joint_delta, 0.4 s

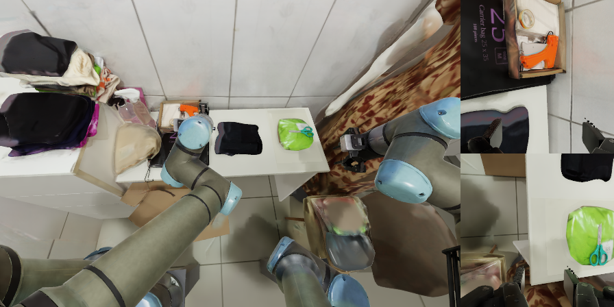R joints 52 -113 122 -111 -81 56, 399 -361 263, 26 0 -96, 96 -4 26, 46. L joints 51 -85 123 -165 -66 63, 597 98 218, 69 -2 -72, 72 -6 69, 87. Camera 144 48 798, 46 -6 -89, -6 -100 3

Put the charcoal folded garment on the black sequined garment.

R500500500500500500499 L709341386743373642501
